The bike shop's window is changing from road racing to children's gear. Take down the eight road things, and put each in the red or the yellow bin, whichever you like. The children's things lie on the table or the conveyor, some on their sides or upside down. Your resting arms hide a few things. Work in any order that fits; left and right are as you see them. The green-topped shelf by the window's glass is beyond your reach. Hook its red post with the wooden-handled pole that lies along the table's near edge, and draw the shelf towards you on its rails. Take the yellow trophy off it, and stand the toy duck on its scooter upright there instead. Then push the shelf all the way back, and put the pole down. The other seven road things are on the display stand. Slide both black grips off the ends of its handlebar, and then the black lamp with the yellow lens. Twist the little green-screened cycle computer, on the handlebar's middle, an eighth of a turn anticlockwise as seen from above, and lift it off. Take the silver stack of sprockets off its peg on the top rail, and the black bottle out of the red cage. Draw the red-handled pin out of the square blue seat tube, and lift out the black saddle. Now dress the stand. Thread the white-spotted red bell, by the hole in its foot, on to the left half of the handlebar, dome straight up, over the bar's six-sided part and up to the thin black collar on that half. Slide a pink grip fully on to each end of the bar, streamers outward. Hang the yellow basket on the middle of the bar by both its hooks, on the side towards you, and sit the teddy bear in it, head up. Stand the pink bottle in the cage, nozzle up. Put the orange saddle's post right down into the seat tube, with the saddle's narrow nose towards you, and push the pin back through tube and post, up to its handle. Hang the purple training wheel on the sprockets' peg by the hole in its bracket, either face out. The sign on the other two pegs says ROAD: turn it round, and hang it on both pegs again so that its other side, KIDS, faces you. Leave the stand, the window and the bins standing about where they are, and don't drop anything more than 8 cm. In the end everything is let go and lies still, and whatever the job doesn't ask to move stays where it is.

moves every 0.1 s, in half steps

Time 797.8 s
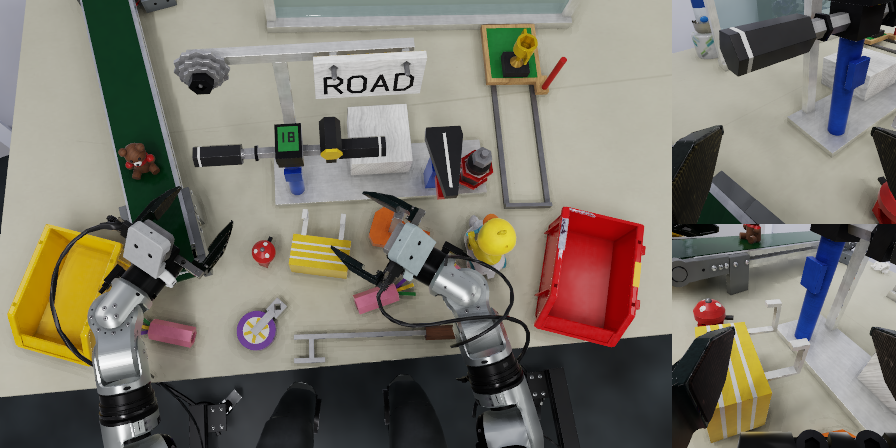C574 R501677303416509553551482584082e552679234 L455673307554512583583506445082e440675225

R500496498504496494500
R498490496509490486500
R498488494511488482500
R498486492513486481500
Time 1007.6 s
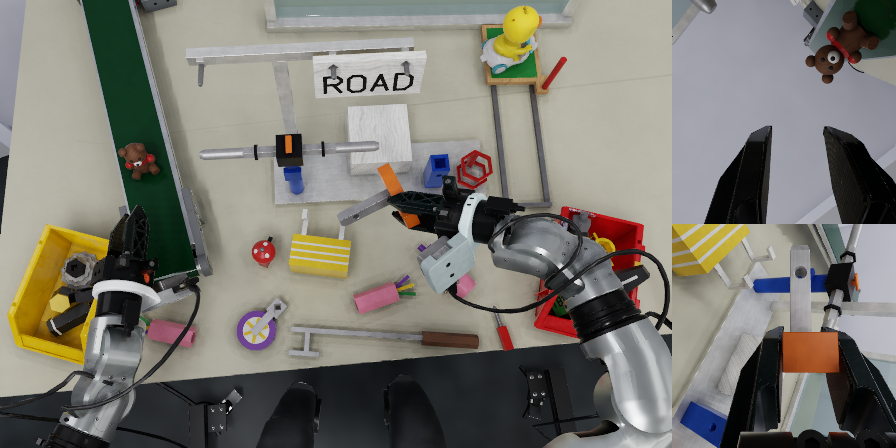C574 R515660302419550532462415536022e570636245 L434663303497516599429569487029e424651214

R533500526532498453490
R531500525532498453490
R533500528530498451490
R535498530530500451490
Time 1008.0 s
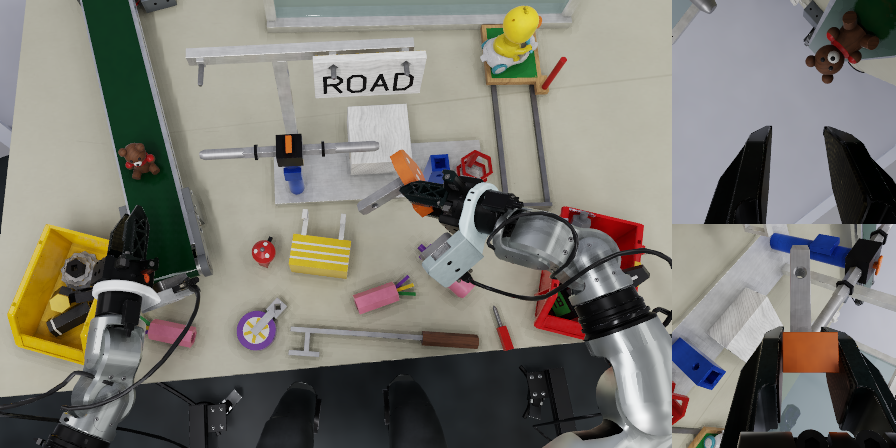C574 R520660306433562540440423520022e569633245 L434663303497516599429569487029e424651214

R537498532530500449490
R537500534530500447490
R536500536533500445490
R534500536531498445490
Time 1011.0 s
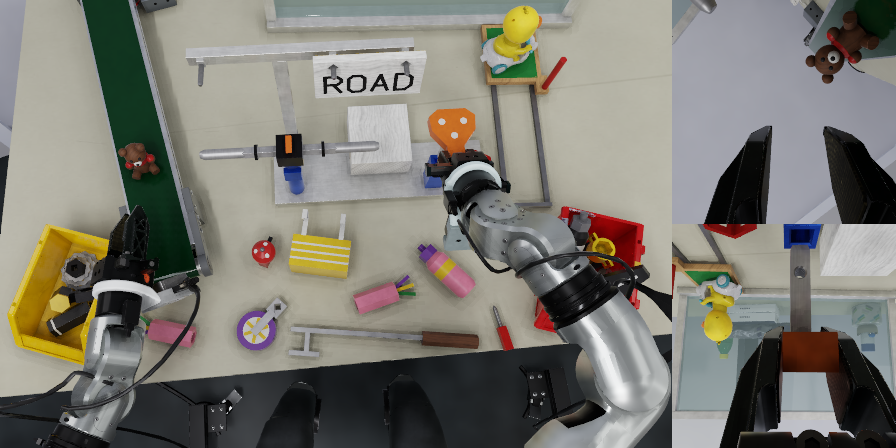C574 R535665322497570571400501495022e564631251 L434663303497516599429569487029e424651214

R498506496504502504490
R504506498
R506508500
R506506502
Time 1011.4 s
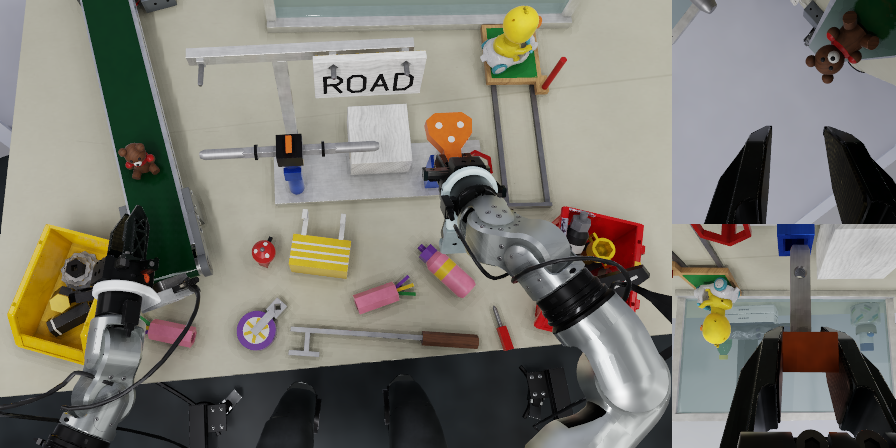C574 R535666321496569572400499495022e564632250 L434663303497516599429569487029e424651214

R506508500
R504510500
R502512500
R504512500
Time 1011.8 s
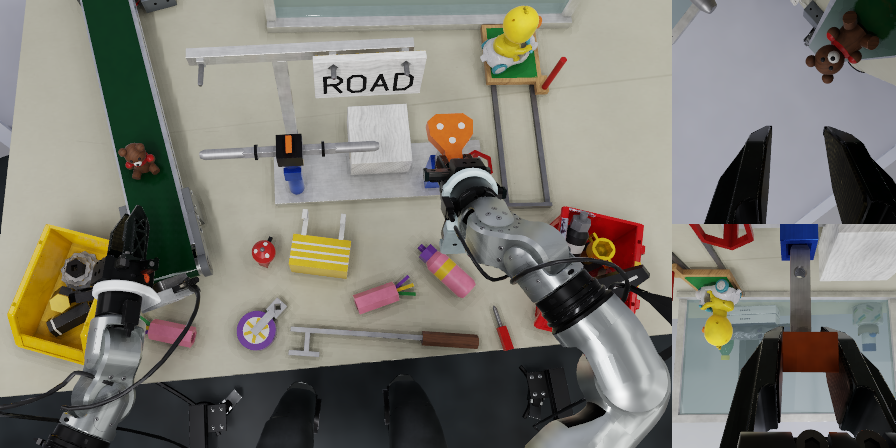C574 R536667322496569573400499496022e565633250 L434663303497516599429569487029e424651214

R502510498
R500506498
R500504498
R502504498
R502504498
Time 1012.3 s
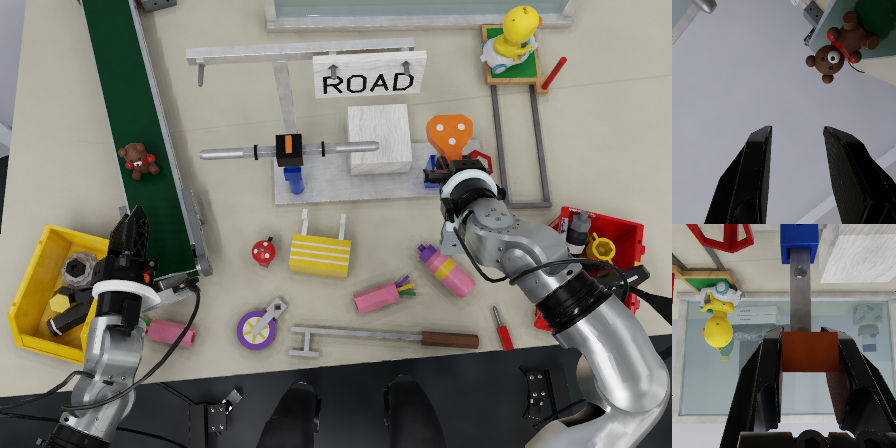C574 R536668321496569573400499496022e565633250 L434663303497516599429569487029e424651214

hold
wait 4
R502508500498502498490
R500516500
R500526500
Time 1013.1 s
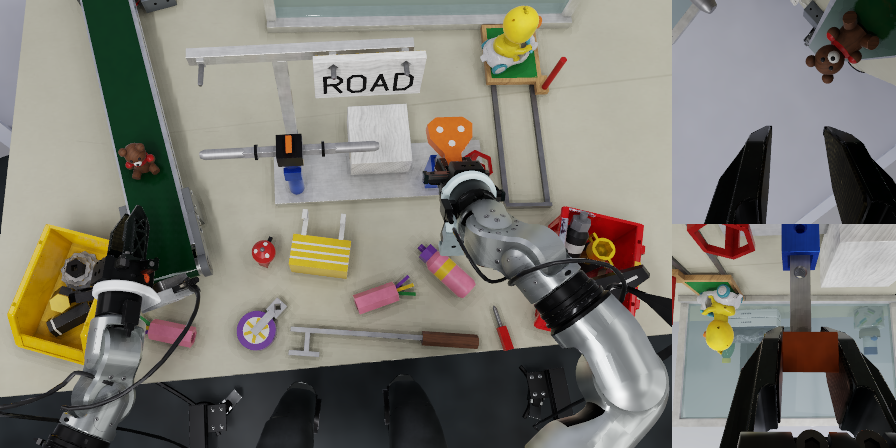C574 R536670321497569572400499497022e565634250 L434663303497516599429569487029e424651214

R498530500
R498526500
R498522500
R498520500
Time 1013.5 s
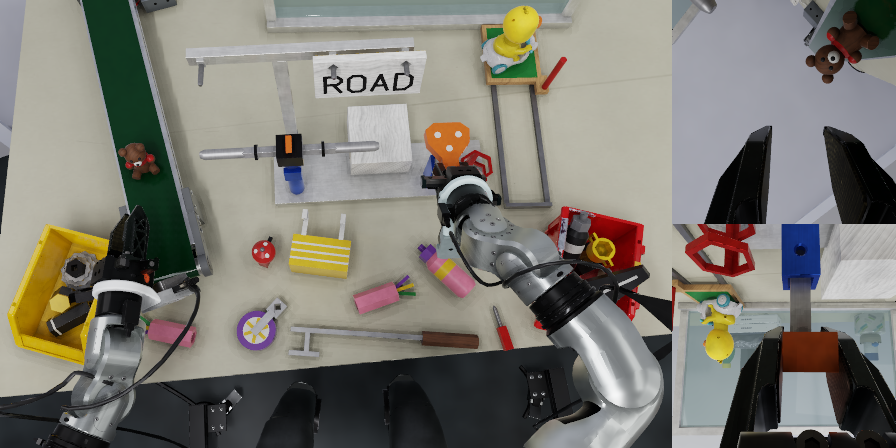C574 R536674321497569572400499497022e565636251 L434663303497516599429569487029e424651214

R498518500
R498518500
R498518500
R498514500
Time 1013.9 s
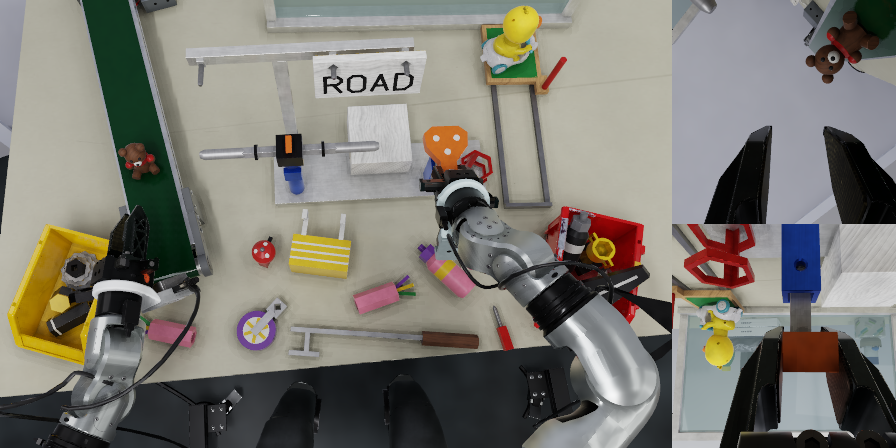C574 R536676321497569572400499497022e565637251 L434663303497516599429569487029e424651214

R498508500
R498506500
R498504500
R498504500
R498504498
R498504498
R498504498
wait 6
R500502498
R500500498
hold
hold
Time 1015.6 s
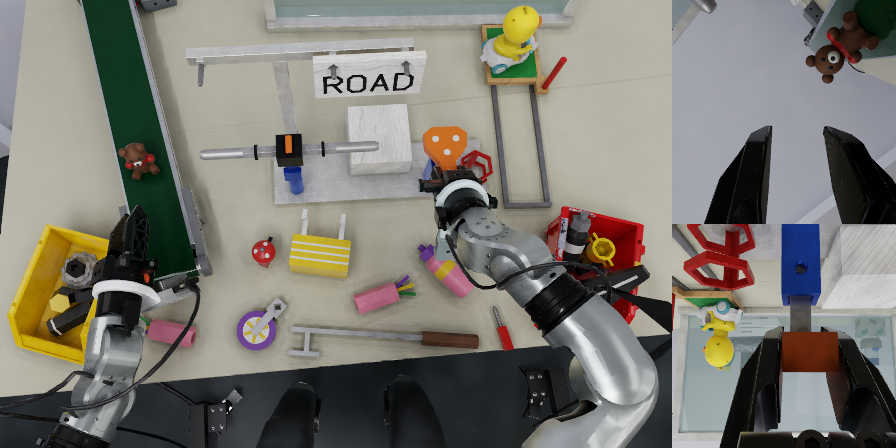C574 R536677321498569572400500497022e564637251 L434663303497516599429569487029e424651214

R500500498500500500521
R500500498500500500521
R500500498500500500514
hold
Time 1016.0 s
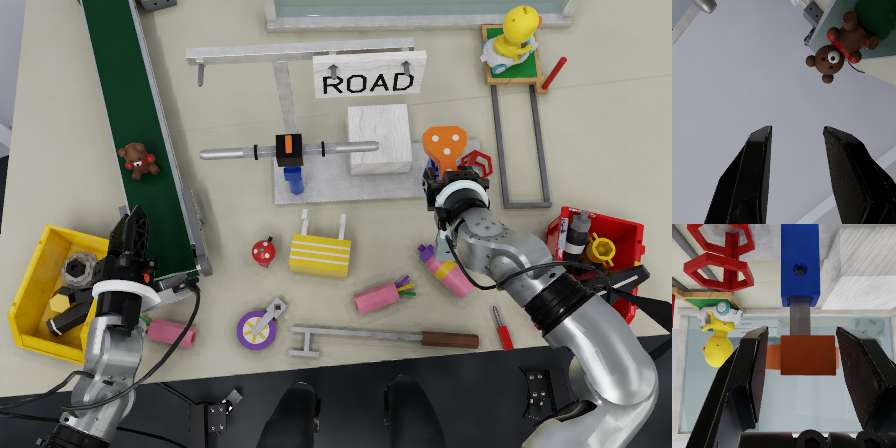C574 R535677321497569572400500497041e565637251 L434663303497516599429569487029e424651214

hold
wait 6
R501484486
R501470470
R496462460
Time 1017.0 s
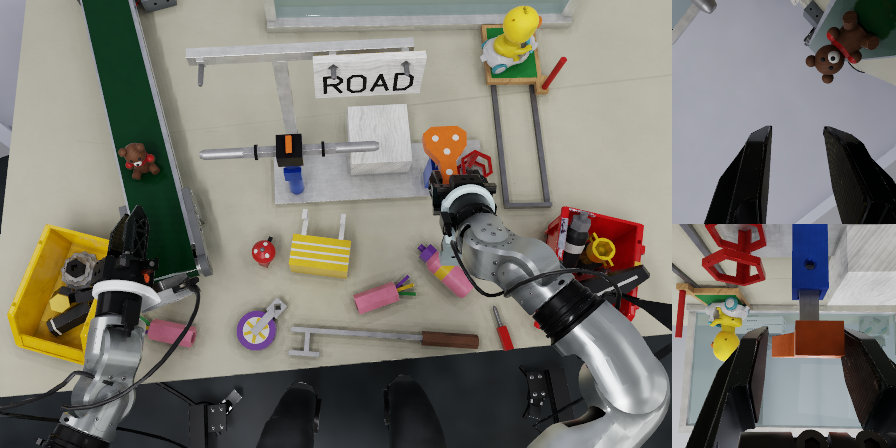C574 R537674318499569572400501498041e567636249 L434663303497516599429569487029e424651214

R490460457
R489472473
R489486487
R492496498
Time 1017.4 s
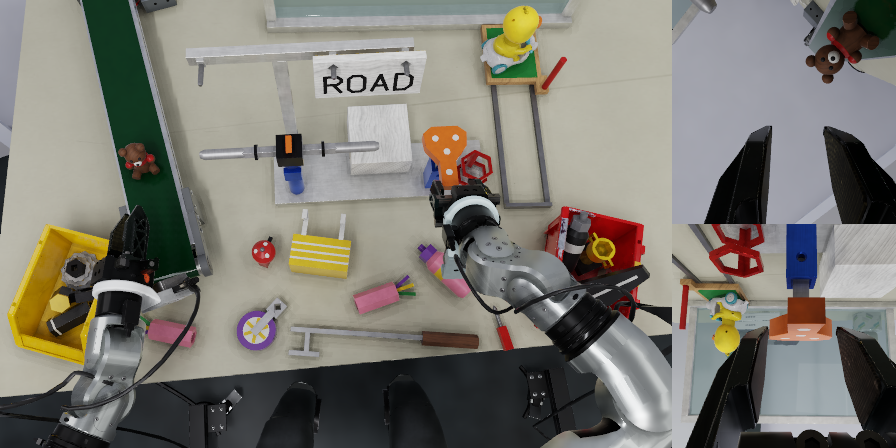C574 R536670314498569572400500497041e569633246 L434663303497516599429569487029e424651214

R494496500
R496496500
R496496500
R496498500
hold
Re502530502
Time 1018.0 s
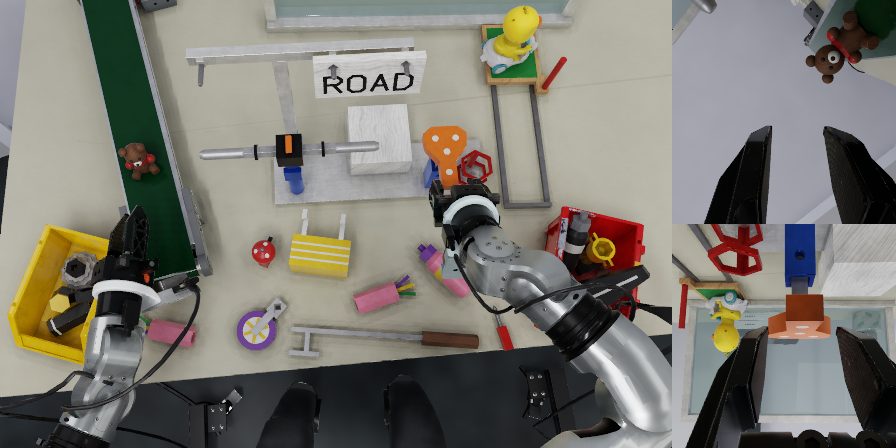C574 R536670314498570572400500497041e569634246 L434663303497516599429569487029e424651214

Re500560504
R498496502e494580508
R502476510508500500500e486576509
R508486506e482568509
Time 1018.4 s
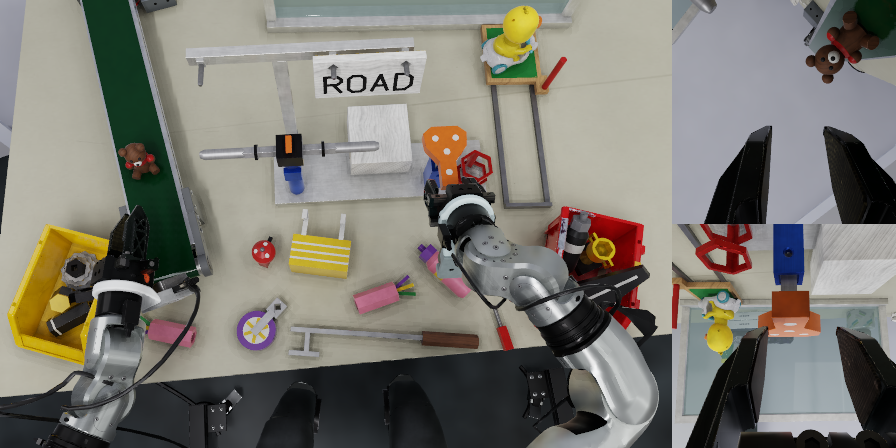C574 R534669314495568573400498495041e568644247 L434663303497516599429569487029e424651214

R516504501
R518514497496506498500
R512518493494504498500
R504518494
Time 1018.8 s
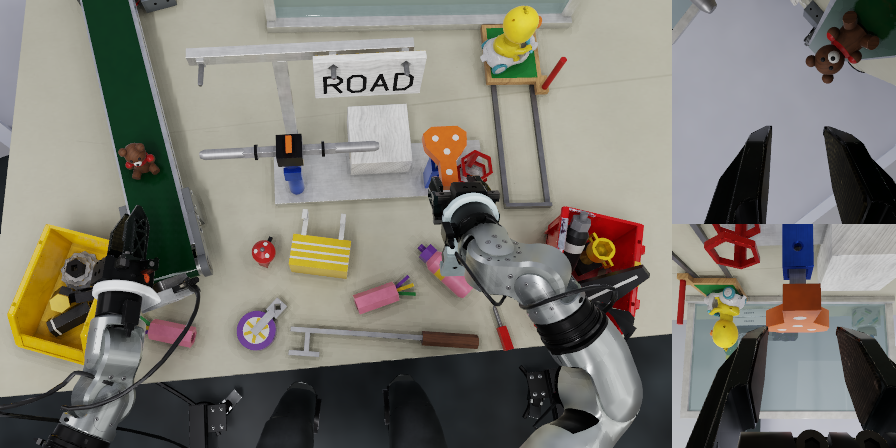C574 R536669314498569573400500497041e567648248 L434663303497516599429569487029e424651214

R500510496
R500506498
hold
hold
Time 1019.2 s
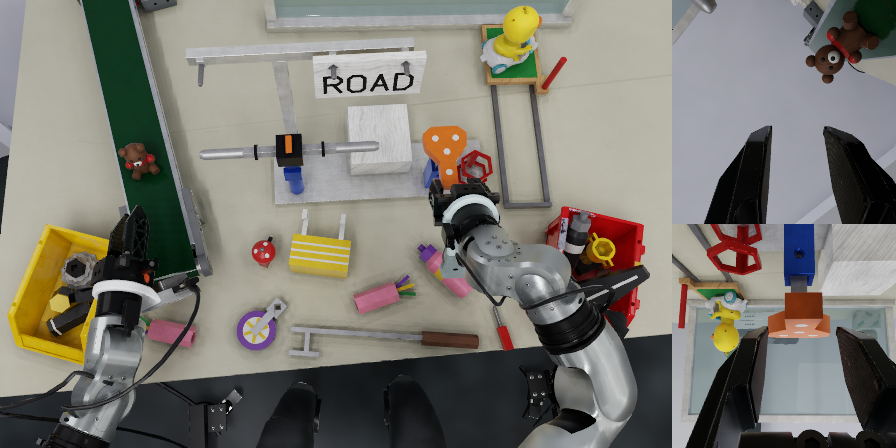C574 R536670314498569572400500497041e566650247 L434663303497516599429569487029e424651214

hold
R499508486496500510500
R501512474489502518500
R500514466487502525500
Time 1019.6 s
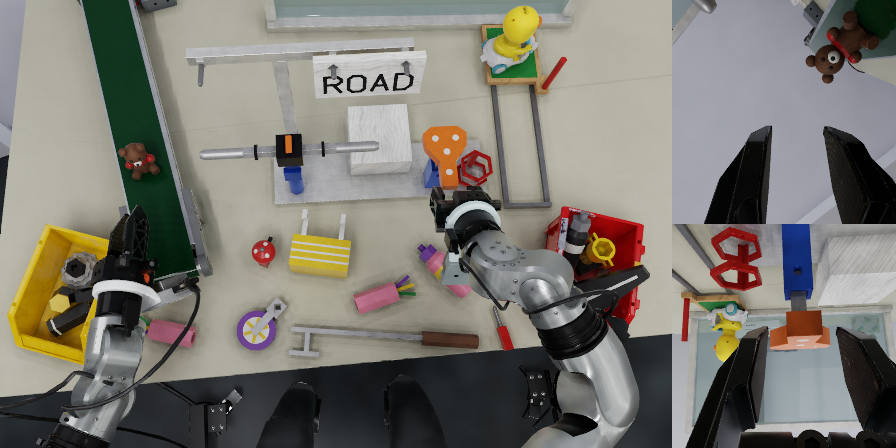C574 R537672311495572569400494498041e568651246 L434663303497516599429569487029e424651214

R497508468487504529500
R495512468486506535500
R491510468486508541500
R491510470486512545500
